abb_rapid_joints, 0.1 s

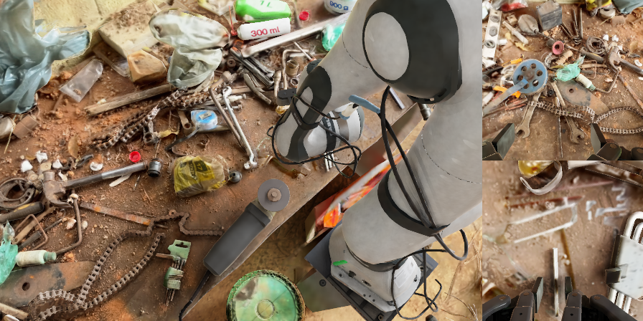R joints -19 9 0 -169 4 177 9, 294 -426 17, -1 1 -100, -54 -84 0, 30. L joints 9 -63 5 -164 -2 127 10, 345 384 396, 46 0 -89, 4 -100 2, 89. Camera 69 9 970, 30 -28 -91, -68 -73 0
T_ROB_R: MoveAbsJ [-19.3,9.1,0.2,-168.8,3.8,177.0,9.1], vmax, fine, tool0;
T_ROB_R: g_MoveTo 30.0;
T_ROB_L: MoveAbsJ [8.8,-63.4,4.6,-163.7,-2.0,127.3,9.7], vmax, fine, tool0;
T_ROB_L: g_MoveTo 88.8;

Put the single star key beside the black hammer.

T_ROB_R: MoveAbsJ [-20.8,9.8,1.1,-168.8,3.7,178.3,7.4], vmax, fine, tool0;
T_ROB_R: g_MoveTo 29.4;
T_ROB_L: g_MoveTo 88.9;
